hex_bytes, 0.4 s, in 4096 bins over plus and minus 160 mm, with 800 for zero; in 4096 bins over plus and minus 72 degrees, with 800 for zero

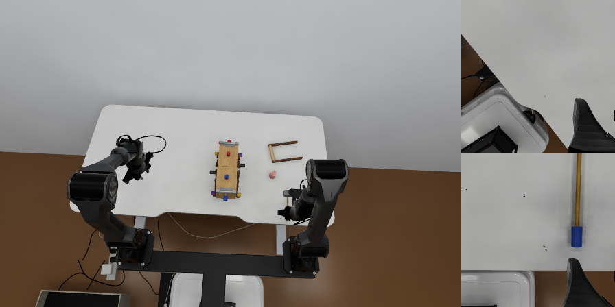R 287 1126 304, 1 98 22, 100 0 -5, 32. L -329 1008 433, -2 100 9, 59 -6 80, 27. Camera 1200, 2 89 46, 100 -2 0

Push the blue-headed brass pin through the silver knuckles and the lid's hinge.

7F78038FC7FF7F6800AB77FF7FD8047F5805805B9E
